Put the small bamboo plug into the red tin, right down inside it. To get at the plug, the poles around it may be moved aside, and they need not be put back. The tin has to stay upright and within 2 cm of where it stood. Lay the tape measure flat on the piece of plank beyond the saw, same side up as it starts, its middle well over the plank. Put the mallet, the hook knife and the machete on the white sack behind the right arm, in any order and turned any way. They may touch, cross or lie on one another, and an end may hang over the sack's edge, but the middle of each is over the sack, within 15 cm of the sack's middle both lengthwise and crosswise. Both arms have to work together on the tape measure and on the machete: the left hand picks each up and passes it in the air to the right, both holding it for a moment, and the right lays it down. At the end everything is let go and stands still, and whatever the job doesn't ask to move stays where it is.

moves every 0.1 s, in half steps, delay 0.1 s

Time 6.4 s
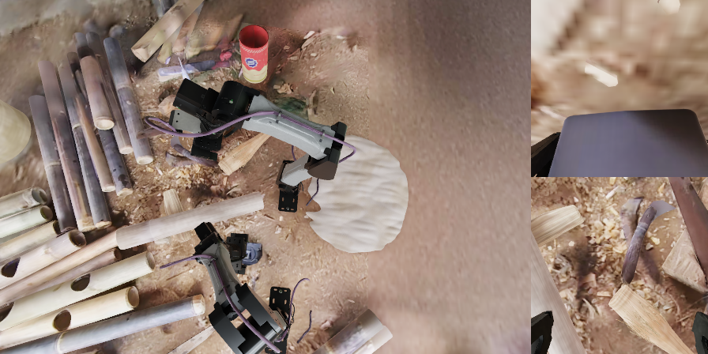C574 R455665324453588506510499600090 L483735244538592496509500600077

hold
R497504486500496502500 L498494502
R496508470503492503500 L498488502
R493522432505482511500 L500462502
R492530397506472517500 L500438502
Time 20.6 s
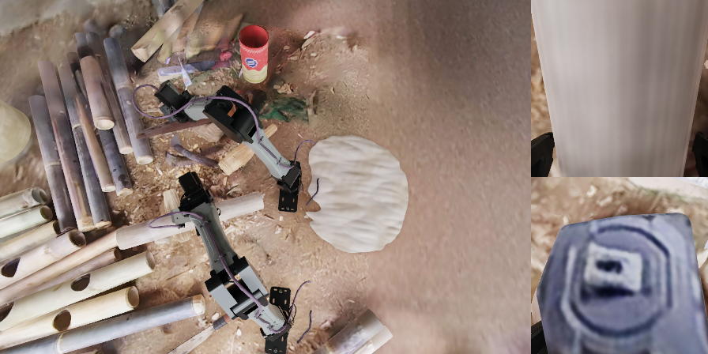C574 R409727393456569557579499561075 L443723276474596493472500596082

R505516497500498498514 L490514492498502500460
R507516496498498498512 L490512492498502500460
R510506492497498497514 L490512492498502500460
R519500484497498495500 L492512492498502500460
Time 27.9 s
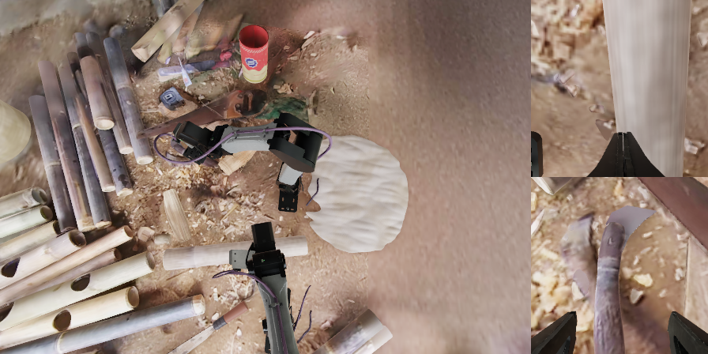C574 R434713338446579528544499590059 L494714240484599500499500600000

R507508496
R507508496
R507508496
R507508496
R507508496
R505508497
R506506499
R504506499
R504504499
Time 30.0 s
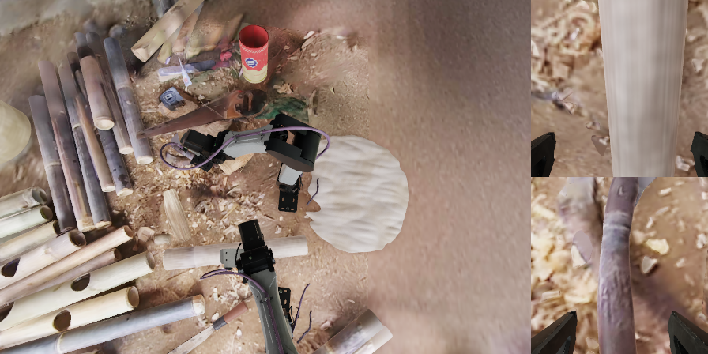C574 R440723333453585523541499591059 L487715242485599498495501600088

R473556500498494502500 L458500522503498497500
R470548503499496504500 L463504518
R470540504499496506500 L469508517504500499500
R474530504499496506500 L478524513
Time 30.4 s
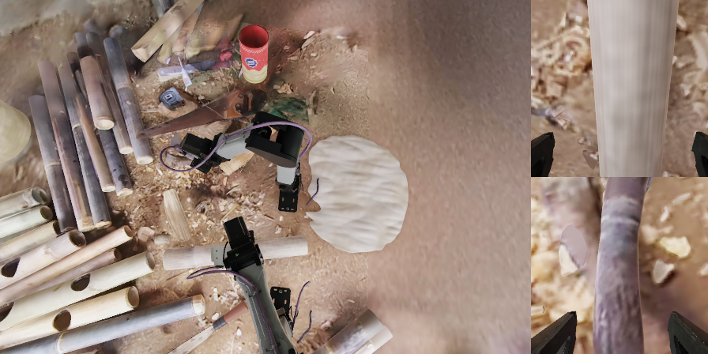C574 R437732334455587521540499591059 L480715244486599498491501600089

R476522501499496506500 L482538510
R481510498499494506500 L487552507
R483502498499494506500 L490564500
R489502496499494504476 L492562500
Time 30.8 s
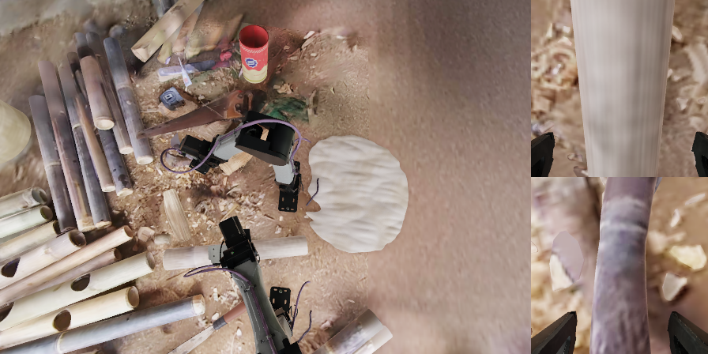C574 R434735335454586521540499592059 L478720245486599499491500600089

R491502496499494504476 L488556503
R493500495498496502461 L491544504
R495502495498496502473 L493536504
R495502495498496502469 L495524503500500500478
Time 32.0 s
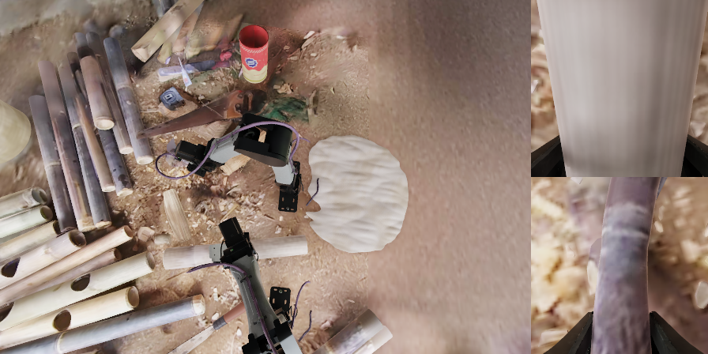C574 R431734329454587519537500593032 L476729246486599500491499600067

R503384497501504506490 L526448486
R511362506502504510490 L531432483
R518360508502502508490 L529422492
R522396507 L518440498
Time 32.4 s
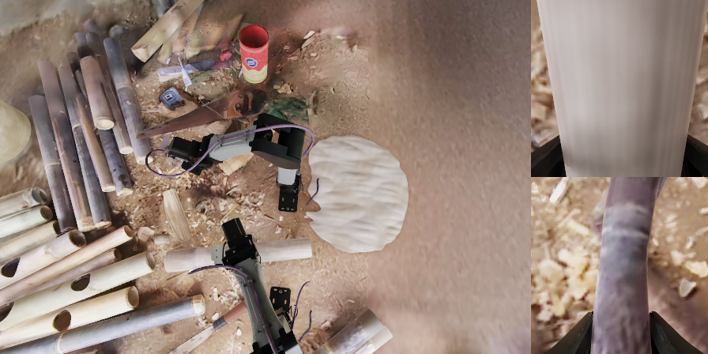C574 R431719327452586519538500593032 L479724244487599498492501600067

R524428505 L511462495
R519462504 L507480494
R511474504 L505484497
R501474504 L503482503
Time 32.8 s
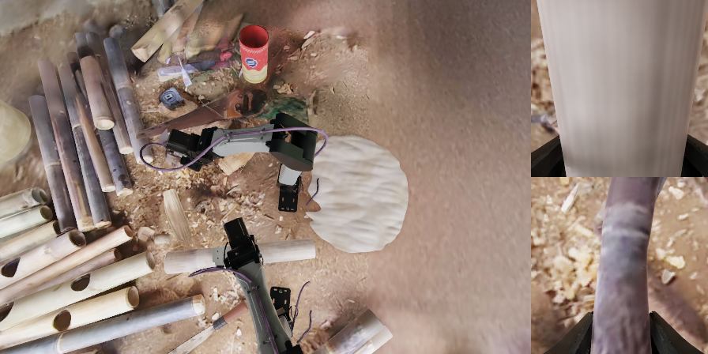C574 R433711328454587519538500592032 L481720243487599497492502600067

R493468506502500510490 L501482506
R489466506503500512490 L501482506505500503490
R487464507503500514490 L500482508507500503490
R487464507503500514490 L500482508507500503490
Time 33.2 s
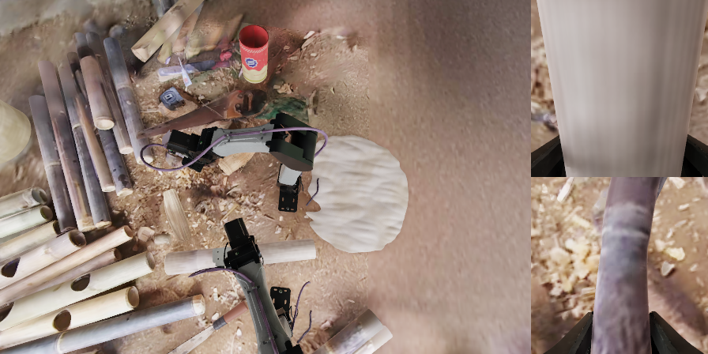C574 R435711327457588519538499592032 L481720242488599496491503600067

R485464507503500514490 L500482508507500503490
R485464507503500514490 L500482508507500503490
R485466507503500514490 L500484508507500503490
R485464507503500514490 L499484506
R485466507503500514490 L501490506
R485464507503500514490 L501492504
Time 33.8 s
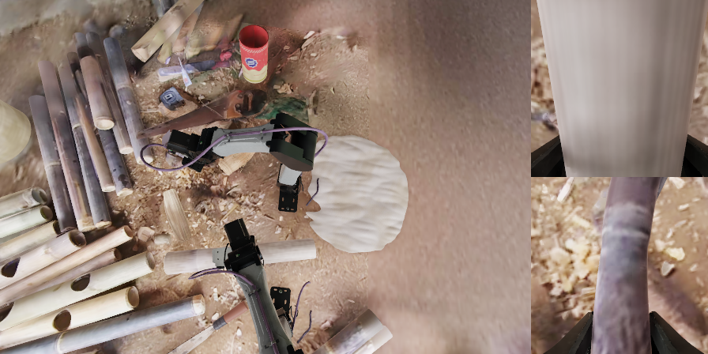C574 R435711327457588519538499592032 L481719243487599498492501600067

R485466507503500514490 L501494504
R485464507503500514490 L499494504
R485464507503498514490 L499494504
R485464507503500514490 L499494504
R485466507503500514490 L499494506
R485466505503498514490 L499494504
R485464505503498514490 L499494504
R485466507503500514490 L499494504
R485464507503500514490 L499494504
R485466507503498514490 L499494504
R485464507503498514490 L499494504
R485466505503498514490 L499494504
R485466505503498514490 L499494504
R485466505503498514490 L500496502
R485464505503498514490
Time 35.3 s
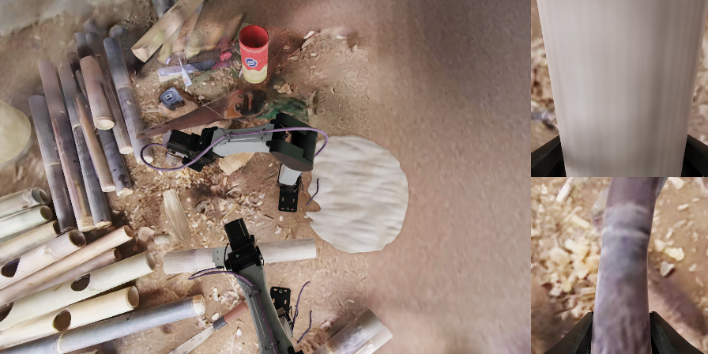C574 R435711327457588519539499592032 L481718243486599499492500600067

R485464505503498514490
R487468505503500512490
R487472505502500510490
R487474505502500510490
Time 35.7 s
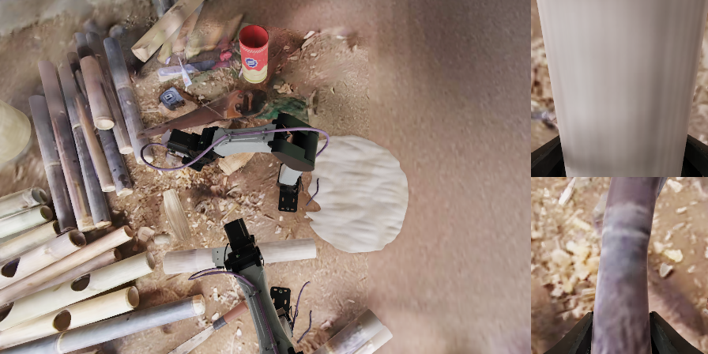C574 R435710327456588519538499592032 L481718243486599499491500600067

R487474505502500510490
R489476505502500510490
R489476505502500510490
R496474517502506510490 L508502498
R505472532502512510490 L516504497
R530468563502528508490 L534508488498504500490
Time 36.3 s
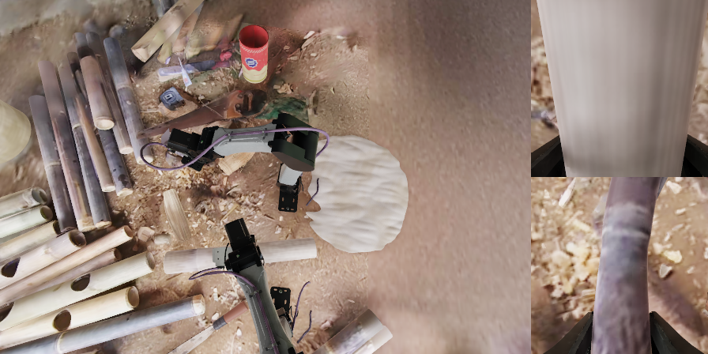C574 R435710328456587520539499592032 L482717244486599500492499600067

R556468588502544508490 L549516479498506500490
R590470611503560505490 L559532469496506499490
R615476622502572502490 L560544464494502499490
R638484617502578498490 L545554472
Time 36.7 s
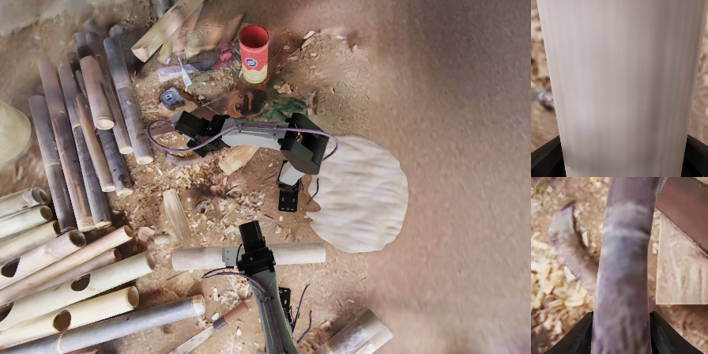C574 R441706340457586528555501584032 L489718243486599502497498600067

R648488607500582498490 L531558483
R660492588500582498490 L512556491
R668492576500584498490 L503554497
R675494562500586498490 L498548498
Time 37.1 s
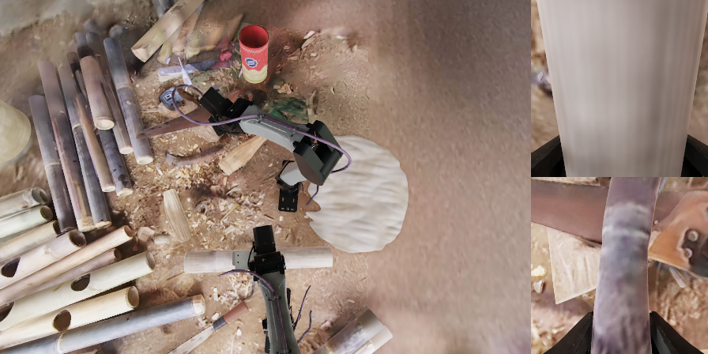C574 R466702361474586545587501549032 L496725239487599500497499600067

R677494551502588498490 L497542497
R677500541499592496490 L497532495
R674502536495596497490 L496526493
R669508535494602499490 L498522490494500501515
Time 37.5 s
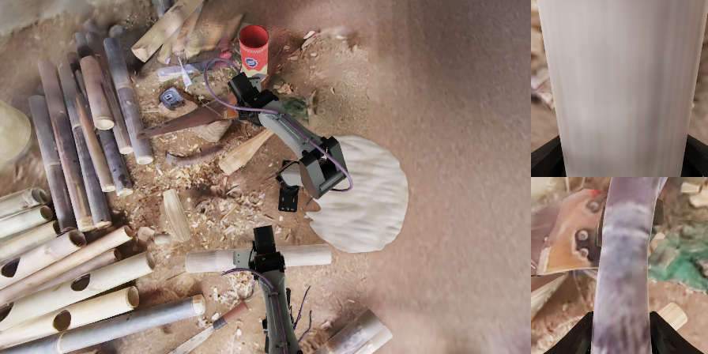C574 R494700371498586551600501503032 L496728240487599502496497600067

R665506533494604501490 L499522486494500501515
R662504530494606501490 L499506484492500500522
R663500524496608501490 L499492484492500500510
R667500506498608500490 L498458482492500500505
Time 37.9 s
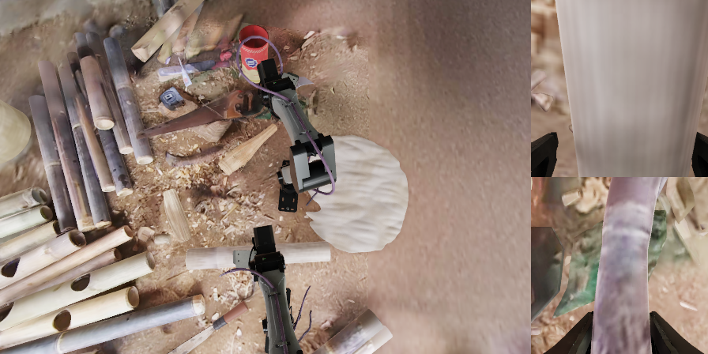C574 R520702377523589540587500450032 L496728241486599503496496600086

R668502492498608498490 L499426484492500500500
R669504469497608497490 L494408473490498500500
R667504457497608497490 L490404455485496499500
R664506437497608495490 L471432416482488494494
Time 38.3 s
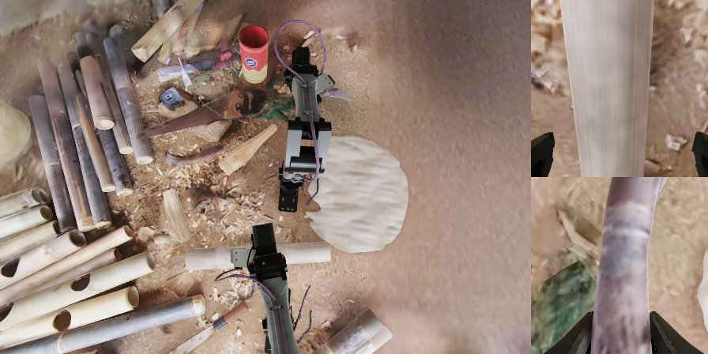C574 R547703377539590520545500411032 L495714244485599508496491599089

R661506424494608493490 L455456387480480492494
R653508403492608492490 L433492353481474488489
R646510390492608492490 L426510342482472483492
R633510370490608490490 L423528337486474481488
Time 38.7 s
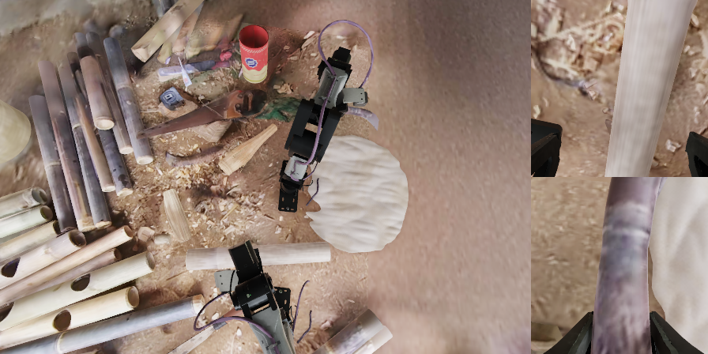C574 R574705367543590496489501401032 L484703229485599507477490597078

R625510360488606490490 L428536340487480476491
R610512347486604491490 L431540353492486475488
R596512340484602491490 L430540368497492476492
R572522345482592492490 L438548397502500481492
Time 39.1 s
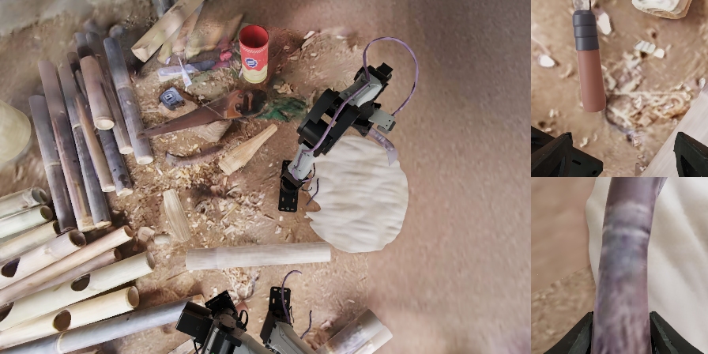C574 R596708347536589471437500423032 L470705202492600499449497586063

R556530355482580494490 L438552422504504489495
R532552384483558496490 L455556455503508497500
R520568412483540498490 L468558476504510499500
R508578443485522497490 L483550489502508500500
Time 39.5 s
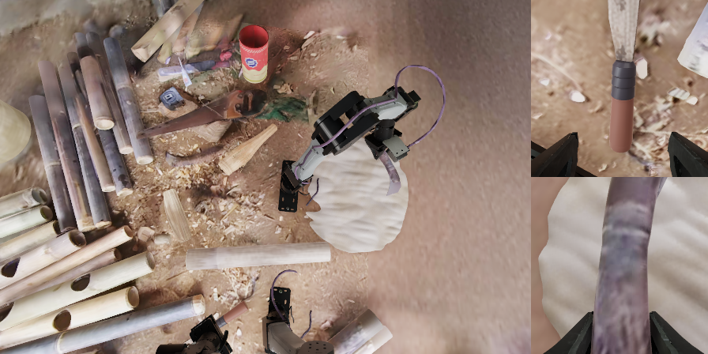C574 R606714326522587457411500455032 L461711188499600499445500583057

R499588459486510501490 L497546495501506496500
R496574472488504501490 L503536495501504494500
R499558478489502498490 L505530497501504494500
R499538478489502498490 L509530496502502491500
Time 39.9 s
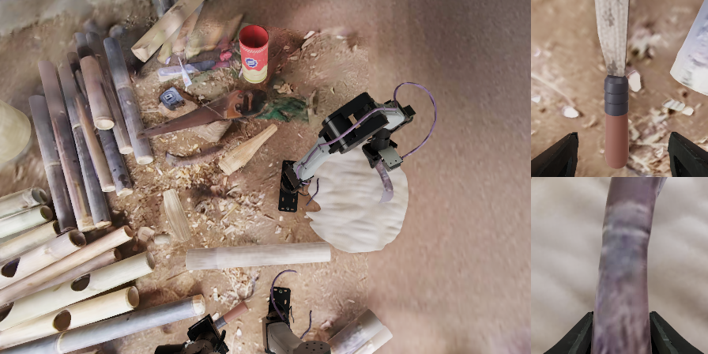C574 R607727323520587454408500460032 L459713188496600500447498585057

R495526477488502501490 L512530497502502489500
R491518475486502503514 L514530497502502489500
R488512474487502505511 L514530497502502489500
R483510471485502507510 L514528497500502490500
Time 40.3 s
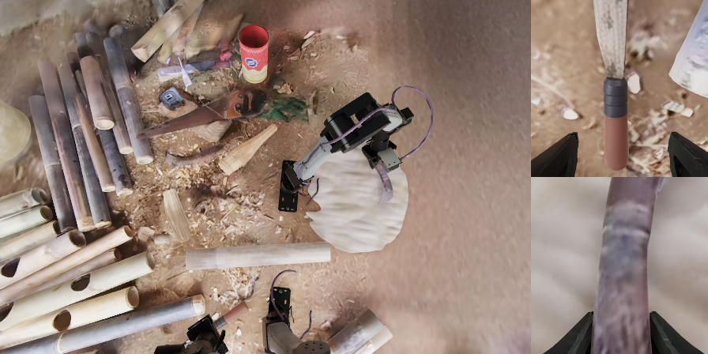C574 R609730324523587455408503460038 L459713188496600500447498585057

R482510473485502507500 L514528497500502490500
R480512474488502509500 L514528497502500489500
R478512476488502509500 L514528497502500489500
R478512476488502509515 L514528497502502489500
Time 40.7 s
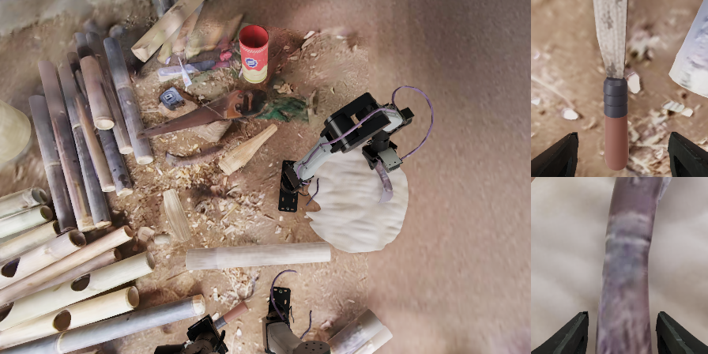C574 R609729323523586455408504460043 L459713188496600500447498585057

R478512476488502509515 L514528497500500490500
R478512476488502509508 L514528497500500490500
R478512476488502509500 L514528497502500489500
R478512476488502509500 L514528497502500489500
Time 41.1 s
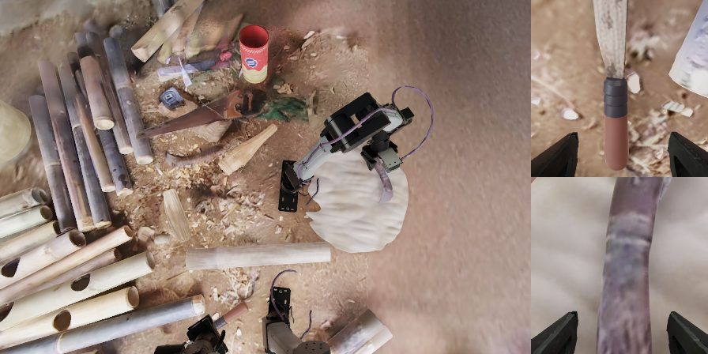C574 R610729323524586454408504460057 L459713188496600500447498585057

R479514478488502511500 L514528497502502489500
R480512482492502510500 L514528497502500489500
R485506489495500507500 L514528497502500489500
R488502490 L514528497500500490500
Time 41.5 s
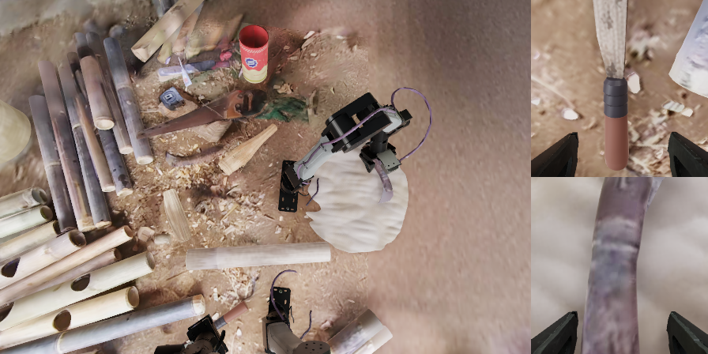C574 R608731321522585451408501460057 L459713188496600500447498585057

R488502492 L514528497500500490500
R490502492 L514528497502500489500
R490502492 L514528497502500489500
R490502492 L514528497502500489500
R490502494 L514528497500500490500
R490502494 L514528497500500490500
R489502494 L514528497502500489500
R490502494 L514528497502500489500
R490502494 L514528497502500489500
R490502494 L514528497500500490500
R490502494 L514528497500500490500
R490502494 L514528497502500489500
R490502494 L514528497502500489500
R490502494 L514528497502500489500
R490502494 L514528497502500489500
R491502496 L514528497500500490500
R491502496 L514528497500500490500
R491502496 L514528497502500489500
R491502498 L514528497502500489500
R491502498 L514528497502500489500
R493500497 L514528497502500489500
R493500497 L514528497500500490500
R493500497 L514528497500500490500
R493500497 L514528497502500489500
R492490500 L514528497502500489500
R492478502 L514528497502500489500
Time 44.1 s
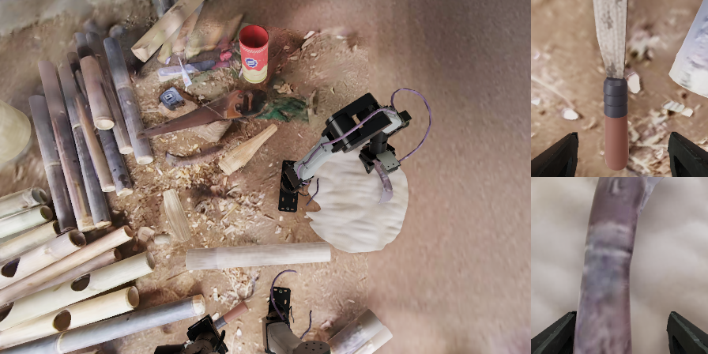C574 R608731320521584450408499461057 L459713188496600500447498585057

R493446506 L514528497502500489500
R495416513 L514528497500500490500
R495384532503494497500 L514528497500500490500
R494366548507488494500 L514528497502500489500
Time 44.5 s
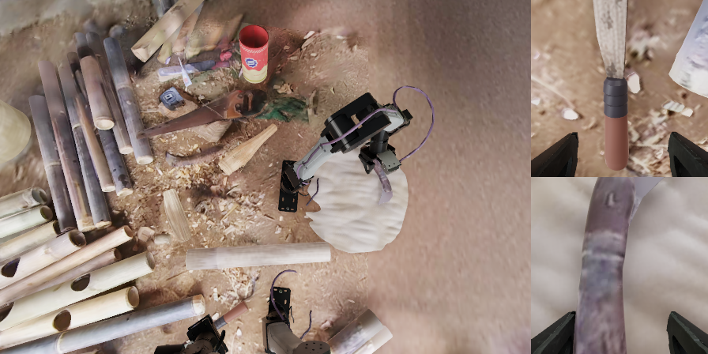C574 R605728319517584448408494461057 L459713188496600500447498585057

R476382579508468498500 L514528497502500489500
R458404606509450502500 L514528497502500489500
R431436634510428510500 L514528497502500489500
R419454653513412512500 L514528497500500490500
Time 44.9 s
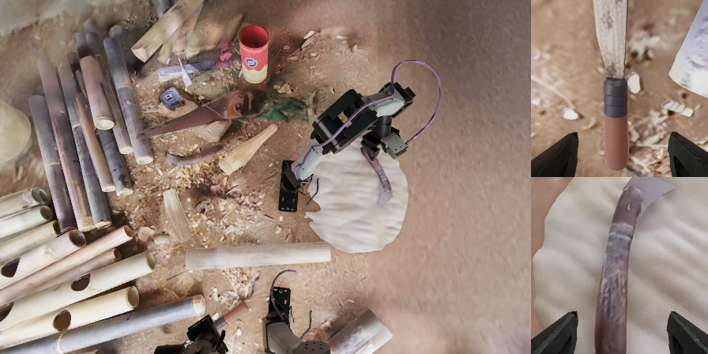C574 R602710330525584452416494446057 L459713188496600500447498585057

R403464656515402513500 L514528497500500490500
R390474651515396513500 L514528497502500489500
R377478642515394513500 L514528497502500489500
R373478638517390513500 L514528497502502489500
